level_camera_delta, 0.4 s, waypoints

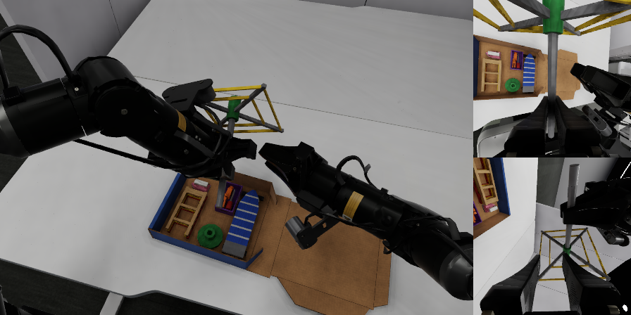R 55 425 310, -75 16 64, -29 -95 -11, 33. L -18 421 281, 47 87 17, 88 -43 -22, 10. Camera 689, 0 81 59, 100 0 0

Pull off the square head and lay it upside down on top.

R492473508510492500501 L502500500500500500490
